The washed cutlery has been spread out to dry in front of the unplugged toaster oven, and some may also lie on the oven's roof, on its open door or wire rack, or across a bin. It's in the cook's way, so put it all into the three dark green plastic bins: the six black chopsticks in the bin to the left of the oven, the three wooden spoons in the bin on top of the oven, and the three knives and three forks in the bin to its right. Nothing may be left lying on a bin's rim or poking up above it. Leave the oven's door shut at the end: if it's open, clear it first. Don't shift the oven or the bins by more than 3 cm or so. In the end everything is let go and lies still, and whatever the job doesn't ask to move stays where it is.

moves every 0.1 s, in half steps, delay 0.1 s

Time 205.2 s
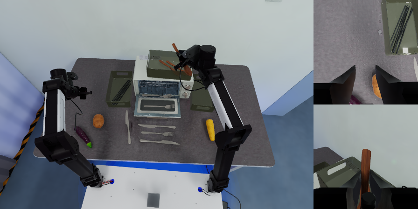C559 R533640415445524580580486559013 L403689374504588548600498496034

R504526568496496502490
R503546554491494505490
R503564541484492507490
R499564523482492509490
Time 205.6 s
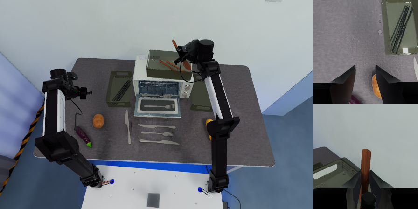C559 R533648426441526577578492562013 L403689374504588548600498496034

R498558512481494508490
R496548505484494507490
R497528503491496505490
R499524504492498504490
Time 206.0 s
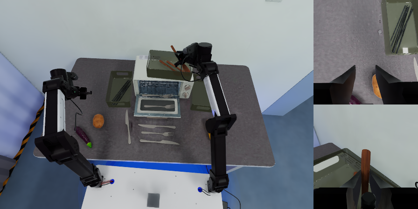C559 R533657427438531572576500565013 L403689374504588548600498496034

R499524504492498504490
R499528504490498502490
R500524503492498504490
R500522503493498502490
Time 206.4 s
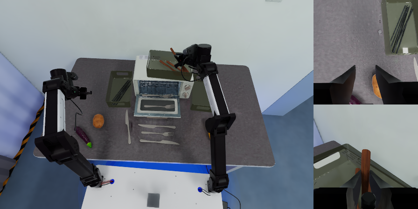C559 R533662427436534569575506566013 L403689374504588548600498496034

R500518503493498502490
R499516502493498502490
R500518503493500502490
R500514503
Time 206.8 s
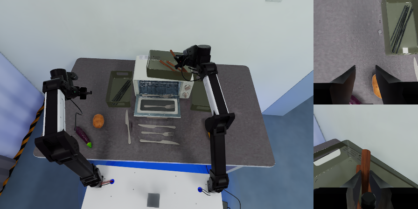C559 R533664427435536567574509567013 L403689374504588548600498496034

R500508503
R499506504
R500500503
hold
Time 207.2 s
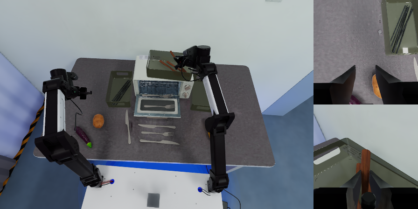C559 R533665427435537566574510567013 L403689374504588548600498496034

R500502503502500501525
R500502503502500501525
R500496503503500500519
R500490503
